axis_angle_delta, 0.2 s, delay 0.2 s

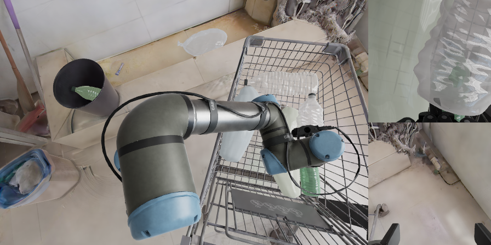R 373 -529 845, 48 0 -88, 3 -100 1, 88. L 144 -123 484, 3 -19 -98, 31 -93 19, 0. Camera -16 198 1360, 23 17 -96, 24 -96 -11

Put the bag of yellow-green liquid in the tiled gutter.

left position: -1.8 0.5 0.5; rotation: -0.97 -0.25 0.00 0.5; gripper: 4.0
